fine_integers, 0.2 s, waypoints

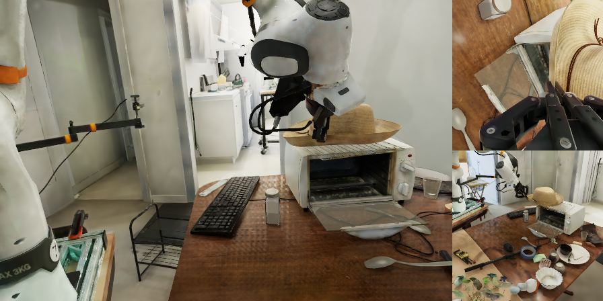R 652 163 296, 31 52 -79, 55 59 60, 4. Camera 241 -475 489, 23 93 -28, 96 -26 -8
65156,16258,29571,9938,26905,9557,447

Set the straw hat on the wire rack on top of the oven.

71774,21992,27640,10332,26436,10101,9
